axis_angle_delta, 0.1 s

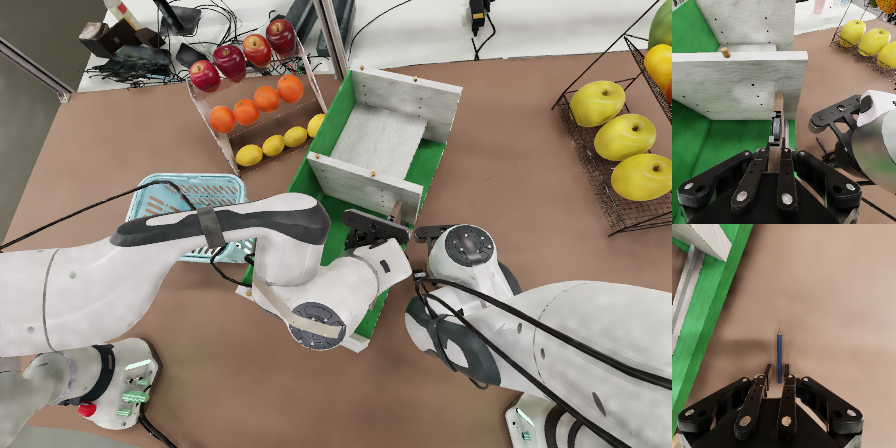R 288 -303 17, 0 0 -100, 11 -99 1, 23. L 344 -168 178, 56 -19 -81, -33 -94 0, 16. Camera 156 -193 845, 31 19 -93, 9 -98 -17

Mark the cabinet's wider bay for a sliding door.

right position: 0.0 0.0 0.2; rotation: -0.16 -0.03 -0.99 0.5; gripper: 2.2
left gripper: 0.0
